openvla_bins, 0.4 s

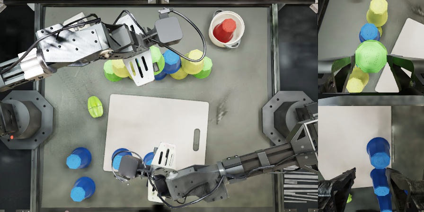R -7 173 706, -21 0 98, -22 97 -5, 54. L -23 -127 602, 37 -8 93, 33 94 -5, 50. Camera 850, 1 -5 -100

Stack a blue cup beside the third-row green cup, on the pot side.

126 134 135 128 128 127 255 132 125 131 128 127 126 167
